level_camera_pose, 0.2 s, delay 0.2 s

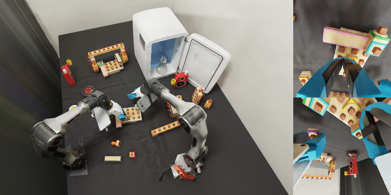R -78 950 589, -37 88 31, -68 -2 -73, 29. L -119 954 433, 24 97 9, -37 0 93, 0. Camera 1030, 1 86 51, 100 -1 0
R480738397463588531432498427029 L470738358524597509463500593000

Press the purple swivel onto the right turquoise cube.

R486725381483589542406498466000
